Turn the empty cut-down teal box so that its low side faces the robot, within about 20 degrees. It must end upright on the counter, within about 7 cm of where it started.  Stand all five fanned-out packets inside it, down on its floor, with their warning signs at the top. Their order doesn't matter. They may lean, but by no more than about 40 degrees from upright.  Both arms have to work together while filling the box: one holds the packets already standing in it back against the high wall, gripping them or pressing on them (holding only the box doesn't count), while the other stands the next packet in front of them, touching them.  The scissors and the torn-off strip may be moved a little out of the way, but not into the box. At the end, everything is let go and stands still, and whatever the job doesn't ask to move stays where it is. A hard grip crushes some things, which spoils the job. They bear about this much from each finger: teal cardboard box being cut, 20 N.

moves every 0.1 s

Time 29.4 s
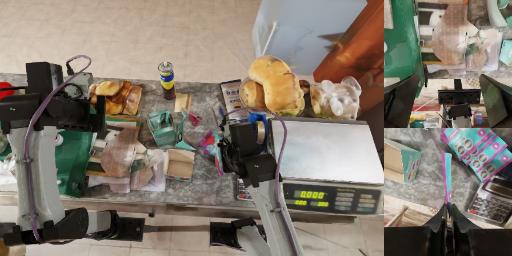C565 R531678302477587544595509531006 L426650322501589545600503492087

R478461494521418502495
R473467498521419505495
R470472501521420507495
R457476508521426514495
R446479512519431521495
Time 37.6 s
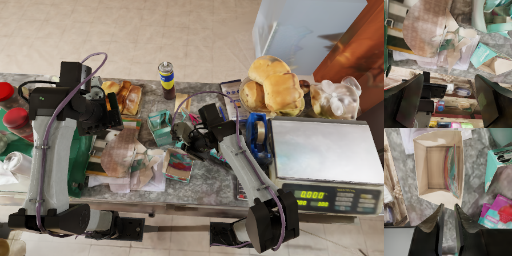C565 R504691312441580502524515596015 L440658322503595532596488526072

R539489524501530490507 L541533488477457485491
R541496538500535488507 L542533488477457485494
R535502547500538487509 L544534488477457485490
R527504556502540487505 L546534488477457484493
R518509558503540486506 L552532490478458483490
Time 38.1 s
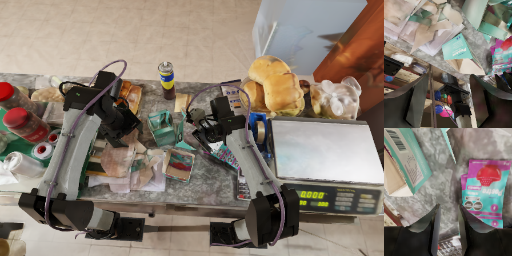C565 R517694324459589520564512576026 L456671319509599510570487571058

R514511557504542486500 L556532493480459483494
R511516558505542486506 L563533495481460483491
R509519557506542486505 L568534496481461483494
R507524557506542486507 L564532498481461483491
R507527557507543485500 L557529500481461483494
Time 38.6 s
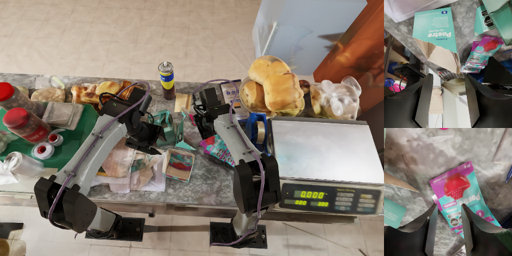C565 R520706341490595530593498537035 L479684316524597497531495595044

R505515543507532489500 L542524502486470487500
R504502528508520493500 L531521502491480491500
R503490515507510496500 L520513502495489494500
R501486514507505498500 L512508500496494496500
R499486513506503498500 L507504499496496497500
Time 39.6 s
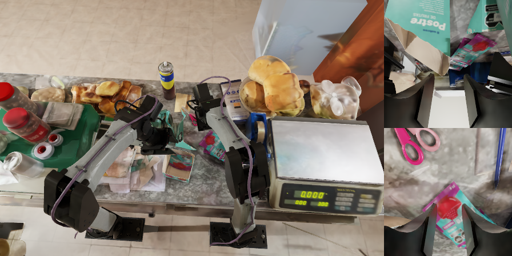C565 R521709350506593536598488514036 L489690318535594496510501600042

L500501495
L500501497
L499501498
L499501498
L498501498
L498501498
L498501498
L499500498
L499500498
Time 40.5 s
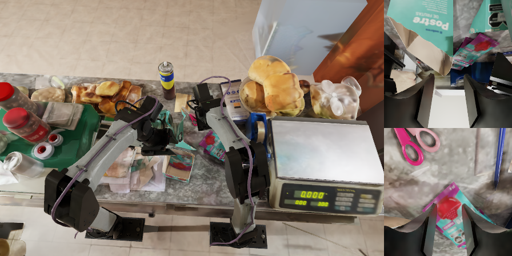C565 R521709350506593537598488514036 L489690317535593494510502599042

hold
hold
hold
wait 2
R501505507495500499495 L502504500501502500500
R502512513490500498495 L504509500501505500500
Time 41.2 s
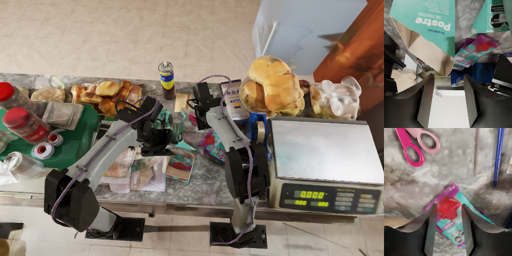C565 R520707353505592538598489514033 L489690317535593493510503599042

R503521515485500497495 L504516501501505500500
R507539505479500496495 L504522503502504500500
R510547491476500495495 L504521505503503499500
R512544487477501496495 L505517508505502498500
R509536485482501498495 L506510510506502498500
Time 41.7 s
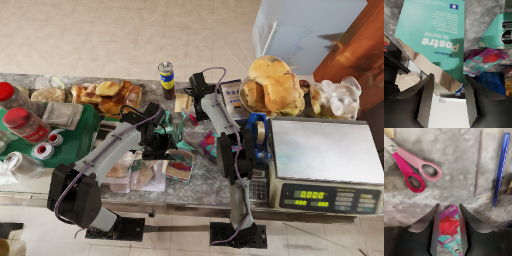C565 R520713361509595528598487515025 L489698314533594489512508599042

R507531485486500499495 L506506510506502498500
R507528484489500499495 L505503510506502498500
R506527485490500499495 L504502509505502498500
R506527484490500499495 L503502508504501498495
R507527481489500499500 L503501508504501498495
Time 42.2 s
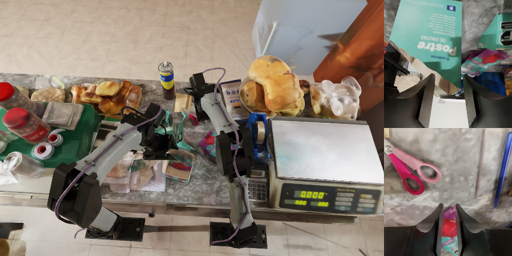C565 R520715361509596526598487515017 L489699315533594490513506599039

R507527476489500499500 L503501507504501498495
R507525473490500499500 L503502506504501499495
R504522473491500500500 L502502504503501499495
R500512477494500501500 L501502502502501500495
R496503481 L501501501501501500495
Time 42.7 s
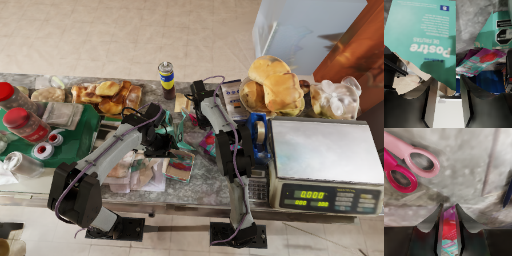C565 R522721354511598519598486516016 L490700316535594492514503599030

R495501479 L500501501501500500495
R493503477 L500501501500500500495
R491504477497501501500 L500500500500500500495
R492504481497501501500 L500500501500500500495
R495503483497502501500 L500499501500500500495
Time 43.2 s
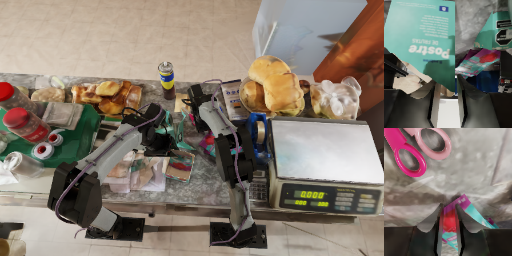C565 R519720350510598520597486518016 L490700316535594493514503599022

R498503487498502501500 L500499500500500500495
R500504488497502501500 L500499500500500500495
R500504489497502501500 L500499500500500500495
R500504489497502500500 L500499500500500500495
R500504489497501500500 L500499500500500500495
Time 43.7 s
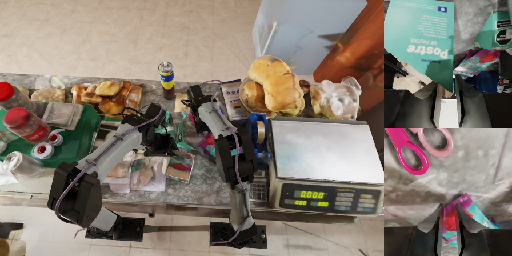C565 R519720349510597520598486517016 L490700316535594493514503599018

R501504489496501500500 L500499500500500500509
R501503491497501500500
R500502493
R500502495
R500502496
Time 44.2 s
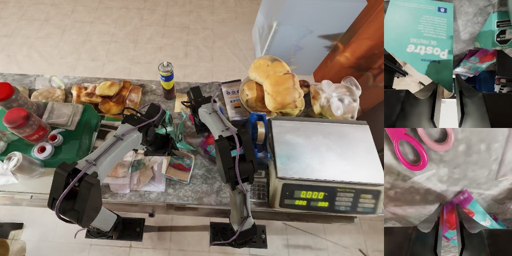C565 R519721348510598519598487516016 L490700316535594493514503599018

R500502497
R500502497
R500502497
R500502498
R500502498
R501501498
R501501498
R501501498
R501501498
R501501498
R501501498
R500501498
R500501498
R501501498
R501501498
R500495500
R499488502
R499480503
R498473506
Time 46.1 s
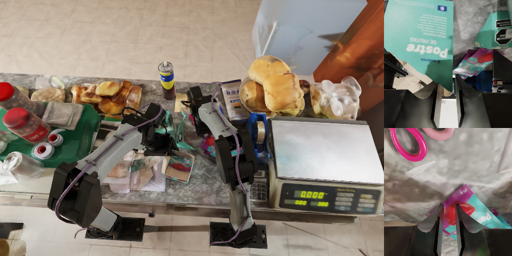C565 R519719345511598515598487516016 L490700316535594493514503599018

R499468498511503504500
R502466486519505507500
R507461462531507509506
R508455456544509510506
R509461462546515511508
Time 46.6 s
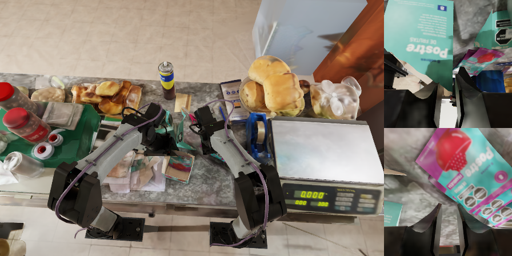C565 R525710320506595530599491510022 L490700316535594493514503599018

R512466476545521511505
R517474492537530512507
R522481492529535513505
R515483505521528510500
R508485515516519506500
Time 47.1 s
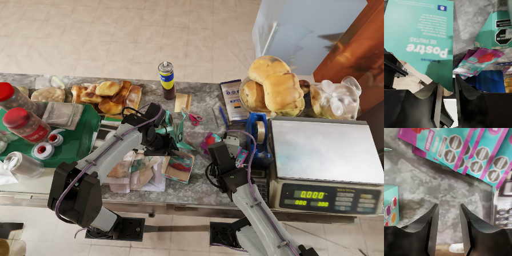C565 R531705306506583556598505481030 L490700316535594493514503599018

R504487521512511503500
R503489521510508501500
R503489520509506500500
R502489520509505500500
R502490518508503500500
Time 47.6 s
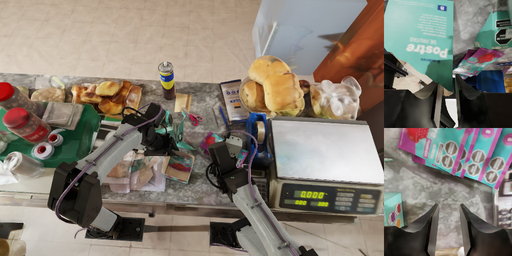C565 R532705308509581558596507475030 L490700316535594493514503599018

R500491515507502500500
R500492512505501500500
R499494508503501500500
R499496505
R499496503
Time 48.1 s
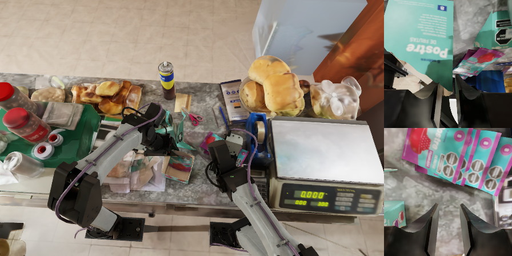C565 R532704310511578561596508473030 L490700316535594493514503599018

R499496502
R499497501
R499498500
hold
hold
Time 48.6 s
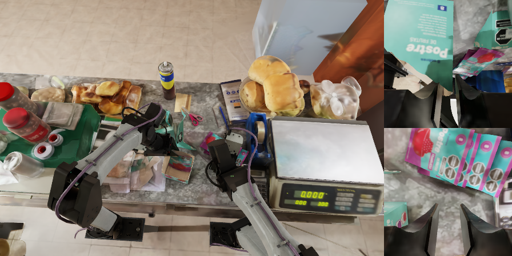C565 R532702311510577562596509473030 L490700316535594493514503599018

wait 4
R498501512496494500500
R496502525492488499500
R492505539488483499500
R487508544486478499500
R483512550485474500500
